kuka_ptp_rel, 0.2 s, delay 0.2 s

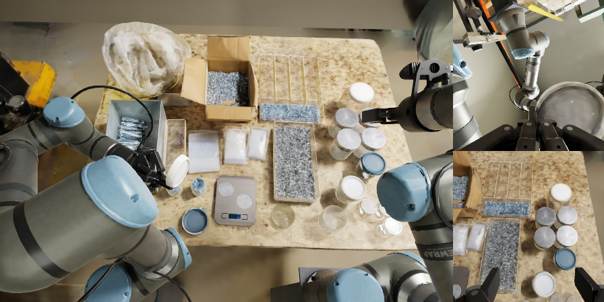R joints -72 -55 -112 -78 82 15, 379 -359 412, 47 -1 -88, 1 -100 1, 88. L joints -54 -93 -118 -150 64 21, 241 165 300, -46 -89 0, 83 -43 35, 3. Camera -14 20 1003, 45 0 -89, 2 -100 1

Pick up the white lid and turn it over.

L: PTP_REL {A1 -2.03, A2 -2.13, A3 1.86, A4 -6.17, A5 -1.88, A6 -1.82}
L: GRIP(0.3)
